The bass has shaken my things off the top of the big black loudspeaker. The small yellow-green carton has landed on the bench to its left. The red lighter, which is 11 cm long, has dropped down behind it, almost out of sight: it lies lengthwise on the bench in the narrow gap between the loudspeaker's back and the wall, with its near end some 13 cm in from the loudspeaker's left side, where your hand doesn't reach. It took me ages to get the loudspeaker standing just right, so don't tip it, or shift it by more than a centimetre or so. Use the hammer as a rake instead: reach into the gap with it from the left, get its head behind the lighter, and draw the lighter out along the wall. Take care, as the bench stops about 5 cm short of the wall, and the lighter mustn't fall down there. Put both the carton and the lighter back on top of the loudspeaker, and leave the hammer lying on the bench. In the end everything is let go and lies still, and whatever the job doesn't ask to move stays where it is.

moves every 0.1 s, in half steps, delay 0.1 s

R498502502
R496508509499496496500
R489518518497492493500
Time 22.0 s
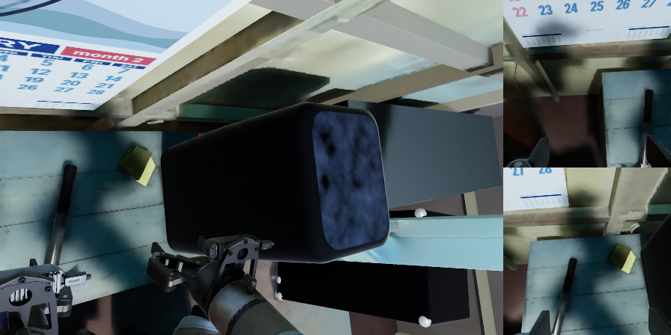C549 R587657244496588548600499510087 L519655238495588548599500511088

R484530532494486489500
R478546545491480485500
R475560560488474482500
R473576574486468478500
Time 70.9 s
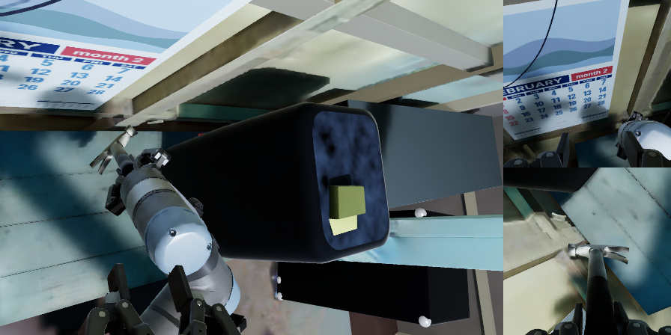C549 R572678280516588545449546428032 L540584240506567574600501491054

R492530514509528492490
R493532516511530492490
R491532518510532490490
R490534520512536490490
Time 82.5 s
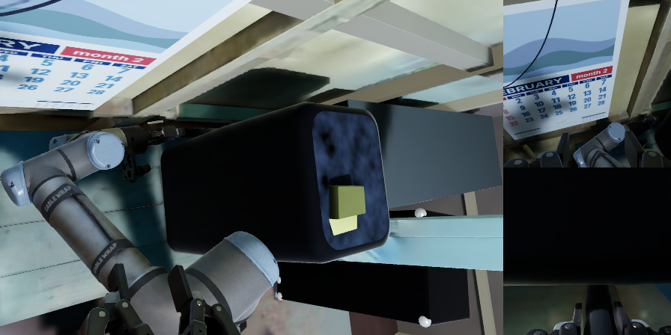C549 R633733316595504530498600495032 L540584240506567574600501491054

R544508508
R536506507
R536508509501502496490
R536508509
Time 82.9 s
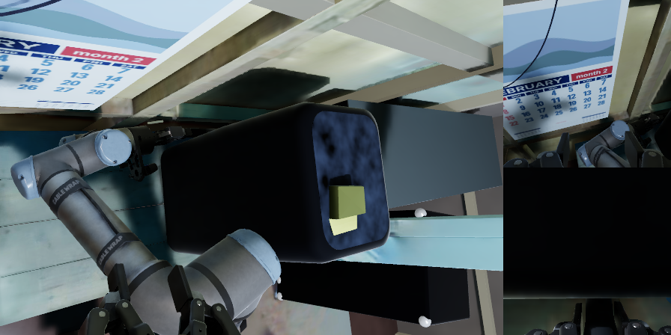C549 R638734317596502529499600495032 L540584240506567574600501491054

R539508511501504496490
R541510513
R539512511
R534514510499504496490
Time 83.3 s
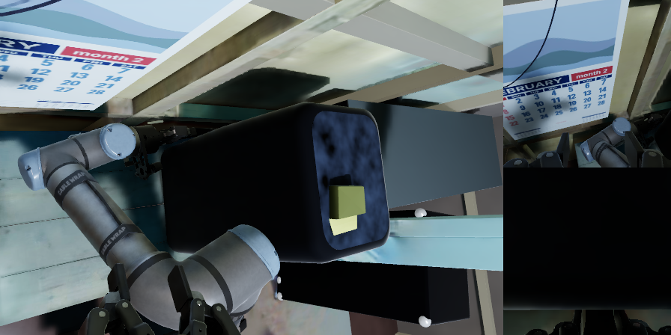C549 R643735318596500528501600496032 L540584240506567574600501491054

R525518505
R517520503
R508522500
R502524500
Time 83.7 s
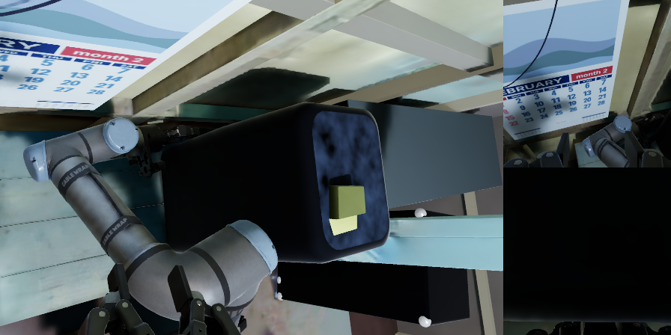C549 R646737319596499527502600495032 L540584240506567574600501491054

R493520497
R487516496500498500490
R476508492
R466502490500496502490
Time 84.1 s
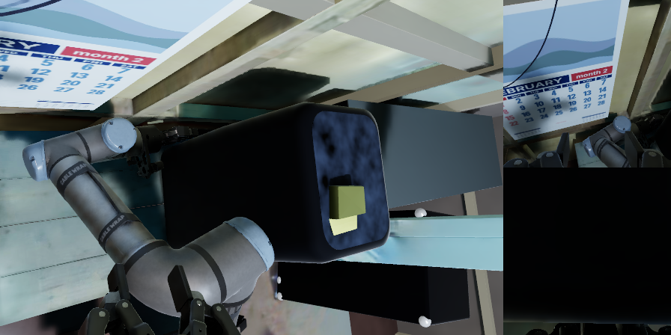C549 R646739319596499527502600495032 L540584240506567574600501491054

R465500488
R459494487501498504490
R457490488501498504490
R453490489501498506490
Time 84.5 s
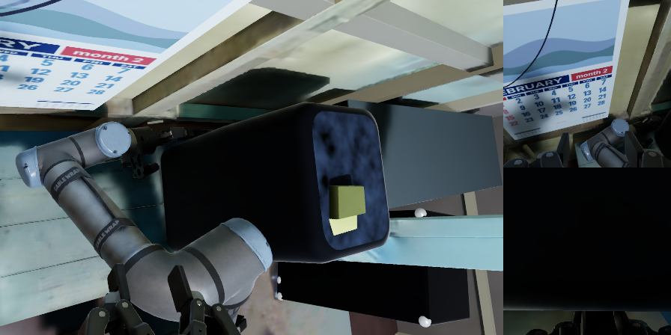C549 R641740318596500528501600495032 L540584240506567574600501491054

R453490487499496506490
R451490487499496506490
R451490487499496504490
R455490488
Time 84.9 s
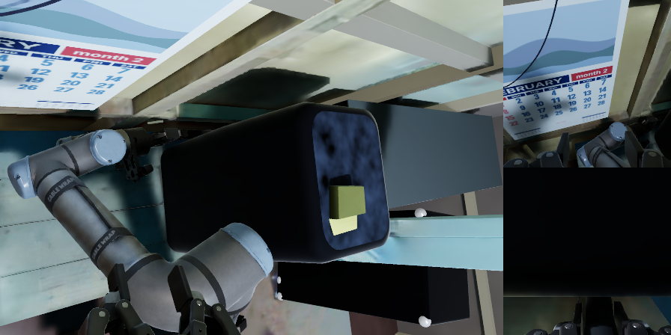C549 R636739316596502530499600495032 L540584240506567574600501491054

R453490489
R453492489501498504490
R453492489
R455492490
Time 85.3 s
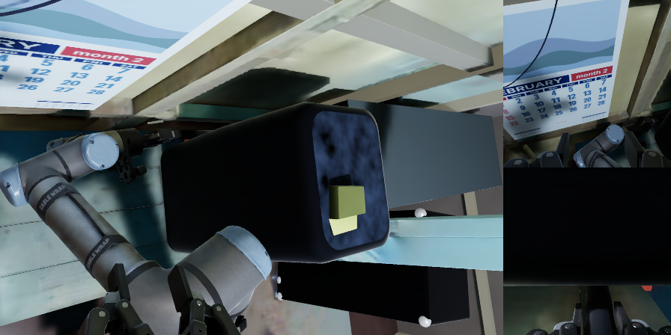C549 R631738315595503531498600495032 L540584240506567574600501491054

R459494489
R462494491
R466494492498500502490
R466494494
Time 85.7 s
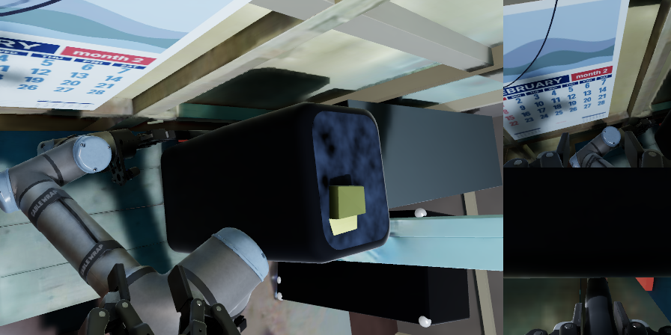C549 R626738314595504531497600495032 L540584240506567574600501491054

R470494493
R473494495
R475494495500498502490
R479494496
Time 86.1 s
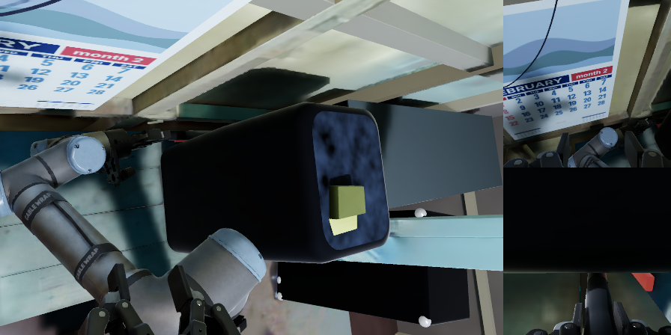C549 R623737313595505531497600494032 L540584240506567574600501491054

R481494495
R483496495
R483496497
R485496497
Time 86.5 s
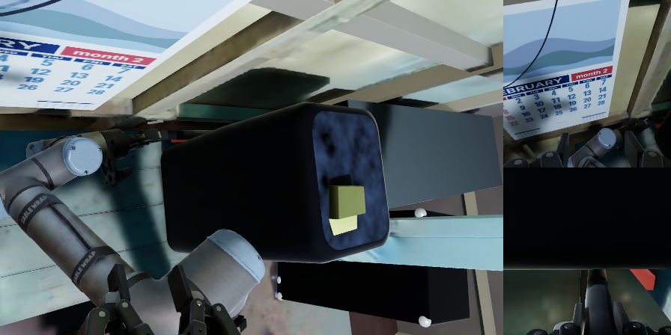C549 R621737313595505532497600494032 L540584240506567574600501491054

R485496497
R485496497
R487496496
R487496498
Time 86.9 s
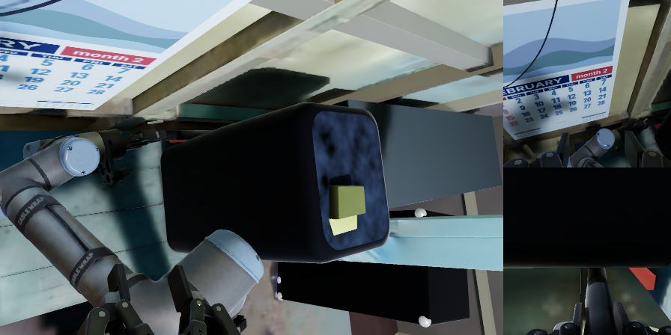C549 R619737313595505532496600494032 L540584240506567574600501491054

R489498498
R489498498
R489498498
R489498498500500502490
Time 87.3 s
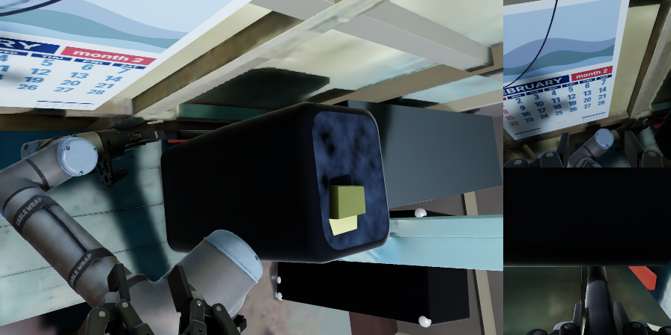C549 R618737313595505532496600494032 L540584240506567574600501491054

R489498496
R489498496
R489498496
R489496496
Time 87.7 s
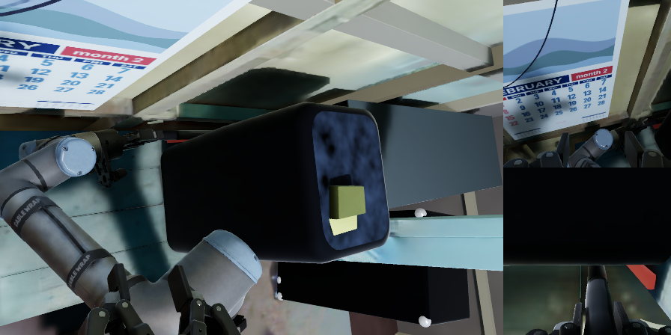C549 R617737312595506532496600494032 L540584240506567574600501491054

R491496498
R494496499
R496496499
R496496499
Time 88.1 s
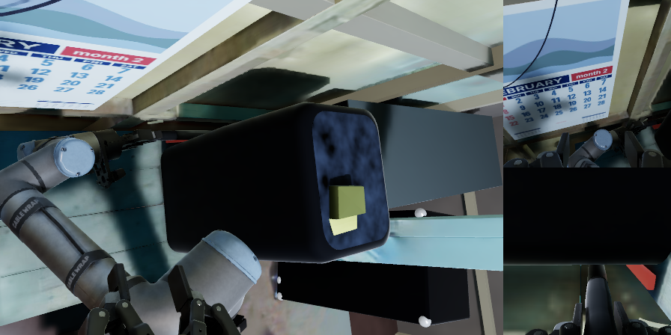C549 R617737312595506532496600494032 L540584240506567574600501491054

R496498499
hold
hold
hold
hold
